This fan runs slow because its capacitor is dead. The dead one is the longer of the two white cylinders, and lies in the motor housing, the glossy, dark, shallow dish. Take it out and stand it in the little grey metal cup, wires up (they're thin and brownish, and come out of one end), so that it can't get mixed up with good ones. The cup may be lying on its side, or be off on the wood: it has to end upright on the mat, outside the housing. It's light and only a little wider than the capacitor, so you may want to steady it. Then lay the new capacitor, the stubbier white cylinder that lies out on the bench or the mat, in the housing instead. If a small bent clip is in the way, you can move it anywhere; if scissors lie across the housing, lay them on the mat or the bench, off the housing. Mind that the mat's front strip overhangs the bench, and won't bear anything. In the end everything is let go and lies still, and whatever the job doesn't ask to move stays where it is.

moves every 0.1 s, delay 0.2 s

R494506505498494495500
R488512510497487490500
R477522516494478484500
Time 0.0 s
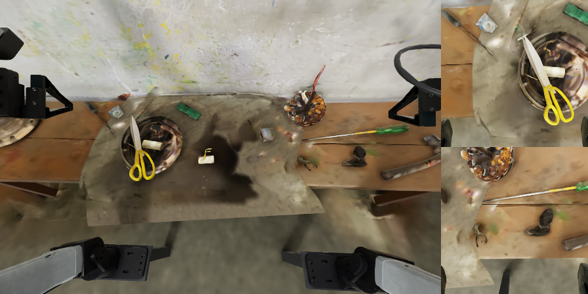C561 R590564303501589546600499499098 L413561309500587550600502497098

R469529520492472481500
R466532523492469479493
R466532523492468479493
R466531523492468479493
R465531523492468479500
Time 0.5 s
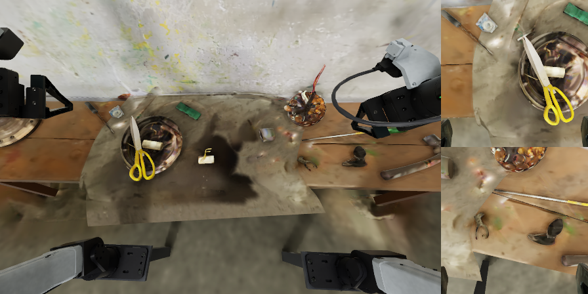C561 R577574308503593536594485531094 L413561309500587550600502497098

R465532522492467479495
R465533520491467479500
R465533520491467480495
R464532520491467480500
R464529521491466480495
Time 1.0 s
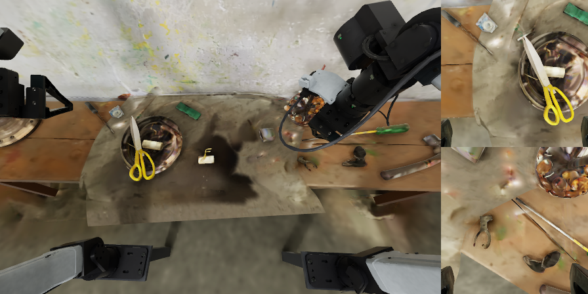C561 R561589316512596526566473570085 L413561309500587550600502497098

R463525522492465480500
R463524522492465480495
R463526521491465480500
R465526519490465479495
R467527518489464478500
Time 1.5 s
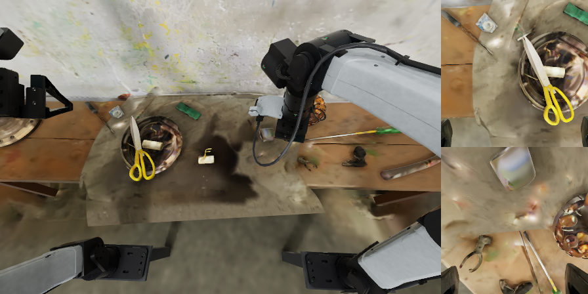C561 R545603323524595520523475594078 L413561309500587550600502497098

R472521513491473484500
R477516508494482489500
R490507502496491493500
R498500499497495495500
R502498497497497495500
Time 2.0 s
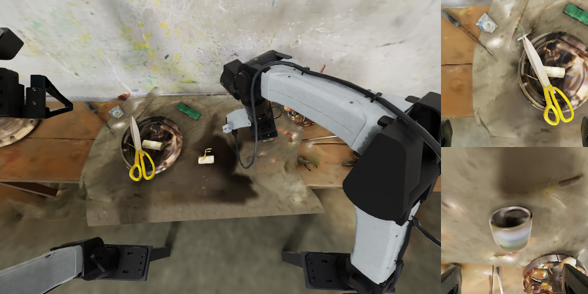C561 R531614331532592521487482598074 L413561309500587550600502497098

R502498497497497496500
R502500496497498496500
R502501496497498496500
R502501496498498496500
R501500497499499497500
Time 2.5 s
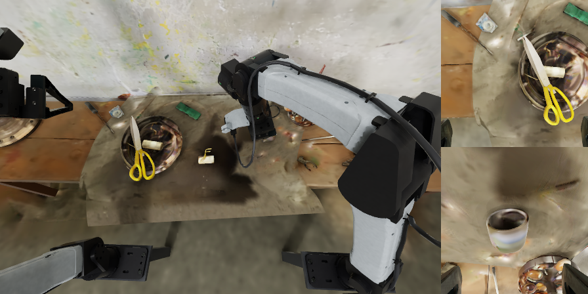C561 R531614331532592521485483597074 L413561309500587550600502497098

R500499498
hold
hold
hold
hold
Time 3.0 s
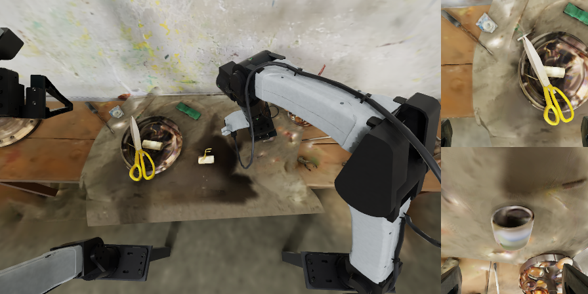C561 R531614330535591520483485597074 L413561309500587550600502497098

R504510503
R508520506500502501500
R511530507
R512533508
R511530510
R509525510
R507521509
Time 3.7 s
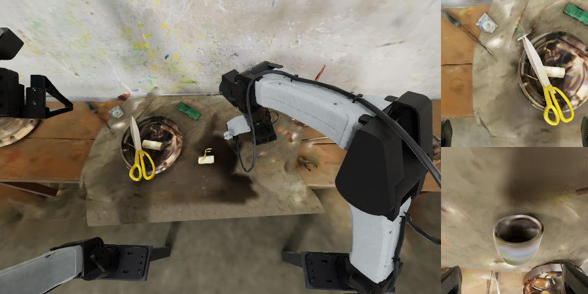C561 R533621331536591519483486598074 L413561309500587550600502497098

R506518507
R506516506
R507515505
R507513504
R507513504
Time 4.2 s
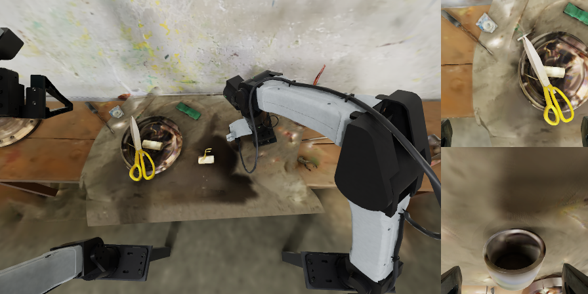C561 R535627333535591520483485597074 L413561309500587550600502497098

R507514503
R508514502
R507511501
R506509501
R505507501499502500495
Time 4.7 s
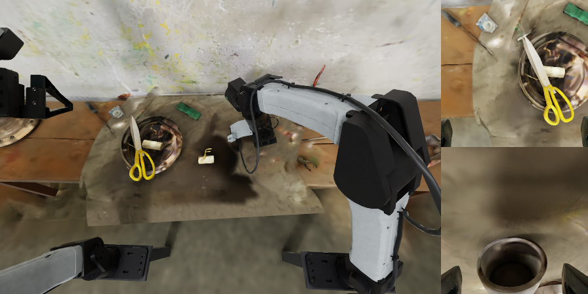C561 R536630334535591521483484597074 L413561309500587550600502497098

R505506501499502500495
R506506500499502500494
R505503501500502501494
R505502501500502501494
R503502500500501501494
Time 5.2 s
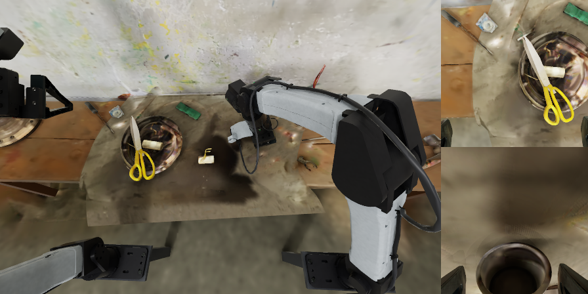C561 R536631334535591520483485597067 L413561309500587550600502497098

R501502499500501501494
R499501499500500501494
R498499499500500501494
R498498500500500501494
R499498499500500501494
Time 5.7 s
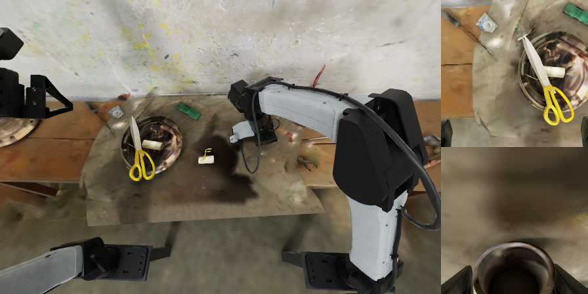C561 R538632334536591519485485598056 L413561309500587550600502497098

R499498500500500500494
R499498500500500500494
R499498500500500500494
R499498500500500500494
R499498500500500500495
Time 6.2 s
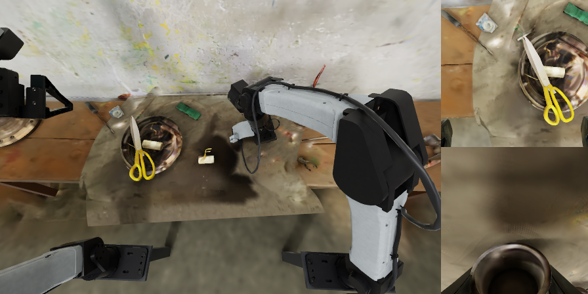C561 R537632334535592519485485598047 L413561309500587550600502497098

R499498500500500500495
R499498500500500500507
hold
hold
hold
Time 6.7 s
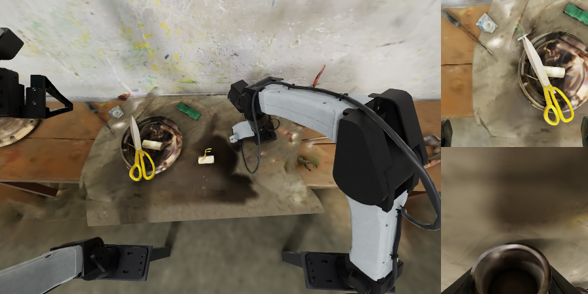C561 R537632334535592519485486598047 L413561309500587550600502497098

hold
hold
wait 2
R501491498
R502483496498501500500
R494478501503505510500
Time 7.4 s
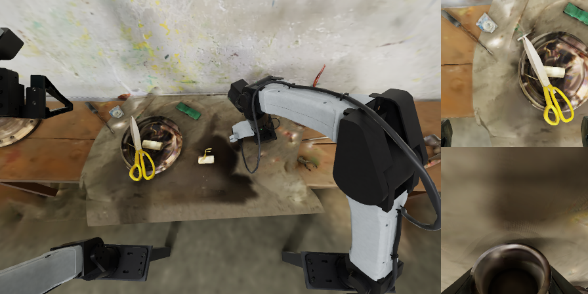C561 R537631334535592519485486598047 L413561309500587550600502497098

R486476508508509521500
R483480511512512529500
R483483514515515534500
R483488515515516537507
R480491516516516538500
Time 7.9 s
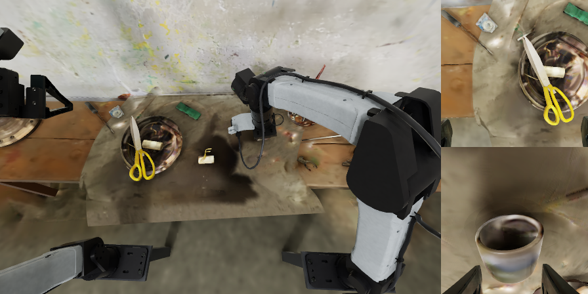C561 R535625335522595522496478598044 L413561309500587550600502497098

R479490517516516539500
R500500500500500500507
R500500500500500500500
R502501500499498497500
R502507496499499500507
